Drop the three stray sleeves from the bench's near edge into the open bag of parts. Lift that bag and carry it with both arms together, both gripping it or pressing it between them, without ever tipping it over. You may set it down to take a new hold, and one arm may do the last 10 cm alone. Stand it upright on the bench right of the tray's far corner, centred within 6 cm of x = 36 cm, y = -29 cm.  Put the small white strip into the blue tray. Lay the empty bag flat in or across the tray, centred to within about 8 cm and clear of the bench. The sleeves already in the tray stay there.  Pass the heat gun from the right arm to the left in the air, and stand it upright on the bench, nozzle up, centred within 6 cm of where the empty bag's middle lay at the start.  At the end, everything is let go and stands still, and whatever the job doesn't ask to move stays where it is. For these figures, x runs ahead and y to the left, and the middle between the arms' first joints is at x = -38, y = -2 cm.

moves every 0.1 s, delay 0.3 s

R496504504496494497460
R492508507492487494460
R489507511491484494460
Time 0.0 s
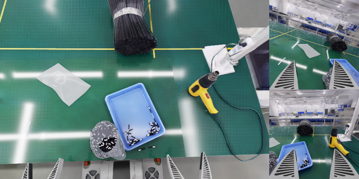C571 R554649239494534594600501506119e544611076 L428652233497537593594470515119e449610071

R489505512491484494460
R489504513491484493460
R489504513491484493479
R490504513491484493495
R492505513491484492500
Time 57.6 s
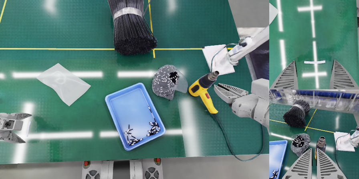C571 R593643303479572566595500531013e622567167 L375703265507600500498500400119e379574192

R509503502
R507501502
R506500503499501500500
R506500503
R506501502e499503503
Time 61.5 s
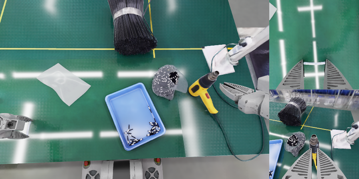C571 R600645306480574564596501528013e622566170 L375706265507600500498500400070e380574194

L508476499500500500507
L515453500
L524453505501498499500
L531464507502497498500
L536480506501496496500
L536491506501496496500
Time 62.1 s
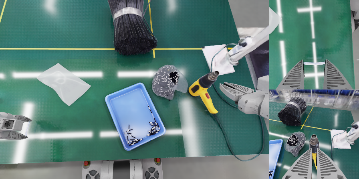C571 R600645306480574564596501528013e622566170 L380695264508600499499499400070e378570190

L536498505501496496500
L538499506501496496500
L537500505500496496500
L538501505500496496500
L538501505501496496500
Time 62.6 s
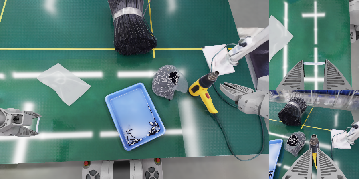C571 R600645306480574564596501528013e622566170 L398688268514599502506502400070e377566189

L537501504501496496500e506497508
L537501504501496496500e506497508
L537496508502497496500
L537498506501497496500
L537501504500496496500
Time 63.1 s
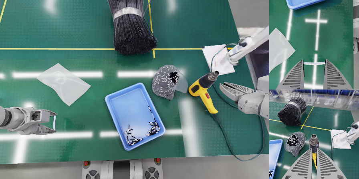C571 R600645306480574564596501528013e622566170 L416689271521598505514502401070e380567193

L538501504500496496500
L538502503500496496500
L537502503501496496500
L537502503501497496500
L537502502500497496500
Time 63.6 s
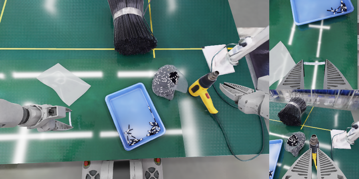C571 R600645306480574564596501528013e622566170 L434687275528596509521503402070e383567197

L537502503500496496500e508514508
L537502503500496496500e508516508
L537507498499496496500
L538505499500496496500
L538503501500497496500
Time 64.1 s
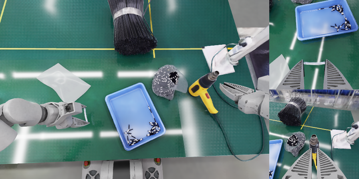C571 R600645306480574564596501528013e622566170 L453686279534593514528504404070e386571201

L538503501500497496500
L537502503500496496500
L536503503500496496500
L536503503500496496500
L536503502500496496500e514521507
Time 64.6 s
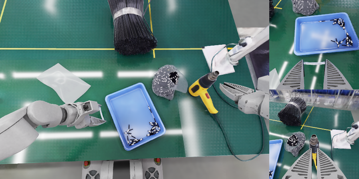C571 R600645306480574564596501528013e622566170 L471687281540590517535502406070e391577205

L537503502500496496500e515523506
L536510500499496497500
L536511500499496497500
L529516502500497497500
L521521501
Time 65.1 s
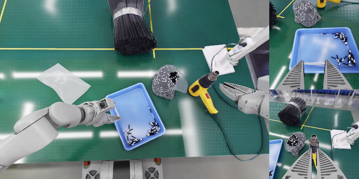C571 R600645306480574564596501528013e622566170 L489687285545586522542501409070e398584209

L515519502
L509511502
L505510502
L504511503
L504512502
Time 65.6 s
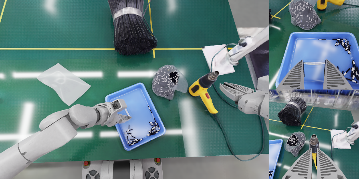C571 R600645306480574564596501528013e622566170 L501694286547585523545500411070e405591212

L503509502
L502508502
L502507502
L503506501
L502506500
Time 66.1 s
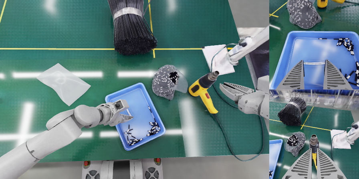C571 R600645306480574564596501528013e622566170 L502698287547585524545500411069e408593213

L502507500e503508498
L501506501
L501504498
L499502499
hold
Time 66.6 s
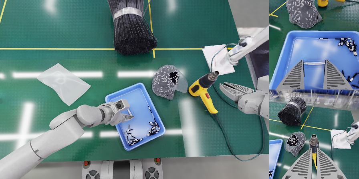C571 R600645306480574564596501528013e622566170 L503700288547585524545500411069e409595213

hold
L499501500500500500540
L499501500500500500540
L500500500500500500536
L500500501500500500516
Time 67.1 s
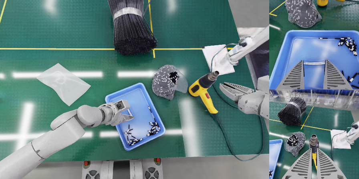C571 R600645306480574564596501528013e622566170 L504701288547585524545500411077e410596213

L500500500500500500508
hold
hold
hold
L498476499
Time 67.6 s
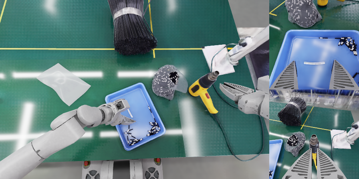C571 R600645306480574564596501528013e622566170 L503701288547585524545500411119e409595212

L495453498
L485452508502493498500
L476465515504487497500
L470489515503484496500
L470504514503483495500
L470511515503482495500
L472511514504483494500
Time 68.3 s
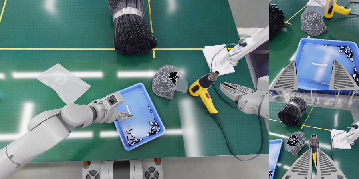C571 R600645306480574564596501528013e622566170 L497682293547582533556502417119e401593208

L473510515504483494500
L473510516503483495500
L475510517503484495500
L476509518503485495500e498522483
L475509520503486495500
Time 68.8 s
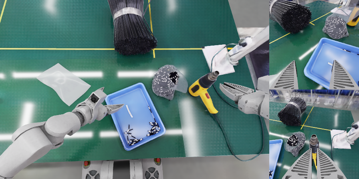C571 R600645306480574564596501528013e622566170 L482683303540574554579502439119e393604197

L476511520503487495500
L475509522503488496500
L475508523502489497500
L476508525502491497500
L476507526503491497500
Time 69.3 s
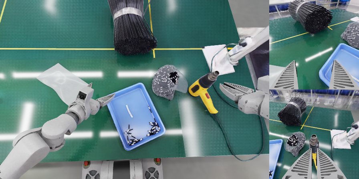C571 R600645306480574564596501528013e622566170 L468686314530567568592499460119e392612191

L477506527502492497500
L478506527502493497500
L478504528502493498500e511504506
L478505528502493498500
L481506527502494497500
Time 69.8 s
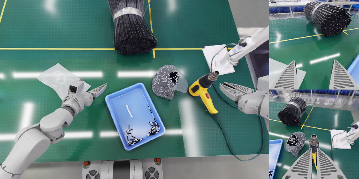C571 R600645306480574564596501528013e622566170 L456690326522563575597496475119e395614191

L479505527502494497500
L488502517501496498500
L490502515501497499500
L489504517502497499500
L488504518502496499500
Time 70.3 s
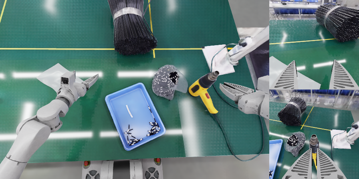C571 R600645306480574564596501528013e622566170 L444692338516560579599493486119e400615195

L494502511
L499504508
L499507507
L499507507
L499505507500499499500
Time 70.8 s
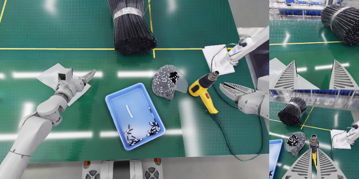C571 R600645306480574564596501528013e622566170 L439695345513558580599492490119e404614199

L500504506
L501503505
L501503504
L500503504
L500504504
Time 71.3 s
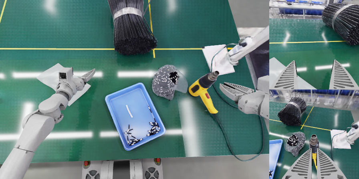C571 R600645306480574564596501528013e622566170 L438698347512558580599491491119e407613202

L500502503
L501500502
L501499502
hold
hold
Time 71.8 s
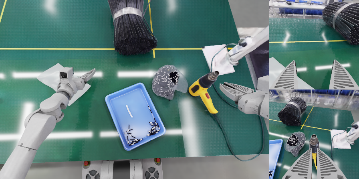C571 R600645306480574564596501528013e622566170 L438700348512558580599491491119e410612204

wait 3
L500504499
L499507499
L499506498
L499506498
L500506498
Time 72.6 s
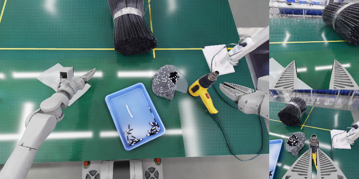C571 R600645306480574564596501528013e622566170 L438700349513558581599491491119e410612204

L500506498
L500505497
L499505497
L498506496
L498506496
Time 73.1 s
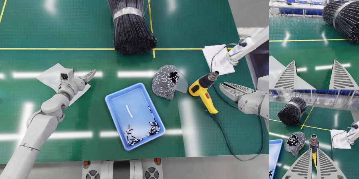C571 R600645306480574564596501528013e622566170 L438703348512558581599491491119e411613204

L498506496
L498506496
L498506496
L498506496
L498506496
